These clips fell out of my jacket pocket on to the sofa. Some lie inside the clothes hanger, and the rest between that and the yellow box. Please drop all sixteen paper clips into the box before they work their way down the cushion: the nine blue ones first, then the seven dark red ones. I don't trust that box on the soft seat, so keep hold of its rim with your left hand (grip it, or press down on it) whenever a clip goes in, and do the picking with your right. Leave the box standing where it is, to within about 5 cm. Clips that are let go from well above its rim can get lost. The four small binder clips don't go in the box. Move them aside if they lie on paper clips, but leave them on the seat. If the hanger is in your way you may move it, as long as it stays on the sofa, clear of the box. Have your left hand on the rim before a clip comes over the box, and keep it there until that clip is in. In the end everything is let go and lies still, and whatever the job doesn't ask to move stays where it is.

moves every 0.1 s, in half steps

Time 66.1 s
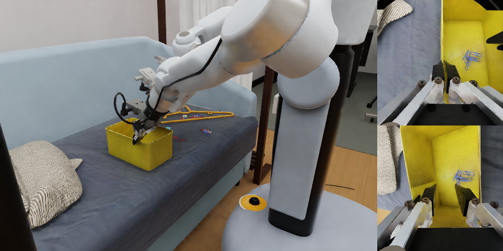C524 R464599465454586478563549561030e566501532 L457602447454581537562500579003e529510343

hold
hold
hold
hold
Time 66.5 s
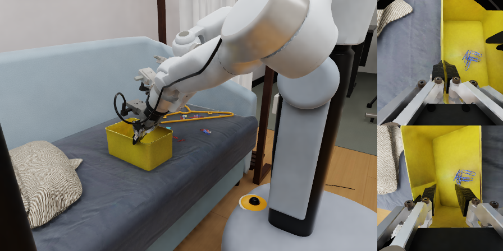C524 R464599465454586478562549561030e566501532 L457602447454581537562500579003e529510343

hold
R504488502499502498487
R505476504499504496487
R513462532502510492491
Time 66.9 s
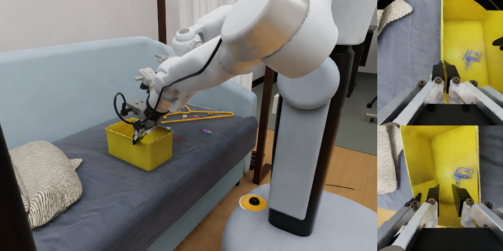C524 R466597465456587479565547559019e566500533 L457602447454581537562500579003e529510343

R518452558503516486500
R528472593503518486500e537498540
R529494612504518488500e550510541
R542522620502522482500
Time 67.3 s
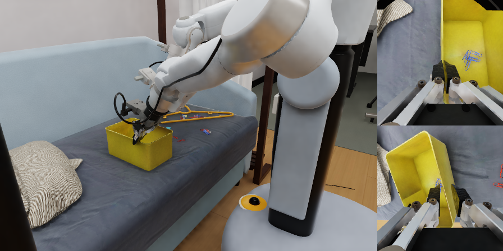C524 R472594484463592486577538551018e572499540 L457602447454581537562500579003e529510343

R543530614502522479500
R539534616504522481500
R539534619505522482500e538520513
R540536621505520482500e537526508
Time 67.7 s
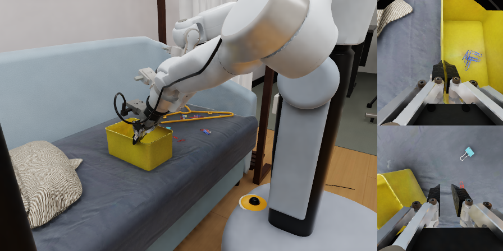C524 R480600506475597493588526540018e578500544 L457602447454581537562500579003e529510343

R543540611500522483500
R544540616502522482500
R543538618504522481500
R543536618504522481500e510514493
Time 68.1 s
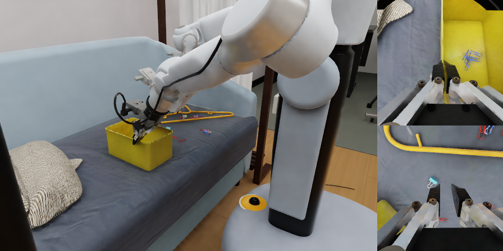C524 R488608525486599496595515528018e581501545 L457602447454581537562500579003e529510343

R542534620504520481500e504518488
R539534602501520484500
R534532588503518486500
R523520562502512489500
